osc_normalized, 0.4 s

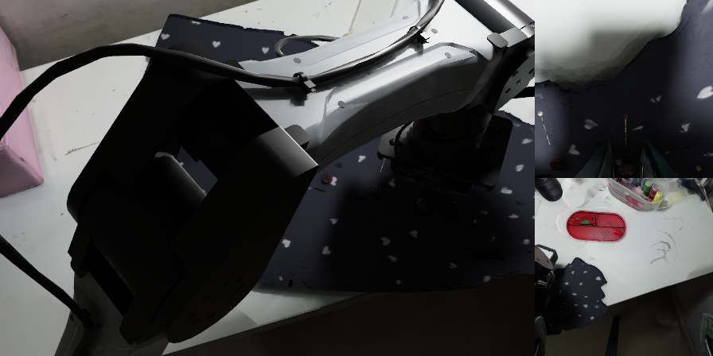R 279 -271 312, 47 1 -88, 3 -100 0, 98. L 276 -82 28, -1 2 -100, -32 -95 -2, 20. Camera -1 3 708, 38 10 -92, 3 -100 -9

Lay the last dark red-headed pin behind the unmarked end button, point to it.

[0.000, 0.000, 0.000, 0.000, 0.000, 0.000, -1.00, -0.026, 0.085, 0.180, -0.011, 0.002, 0.320, 0.56]
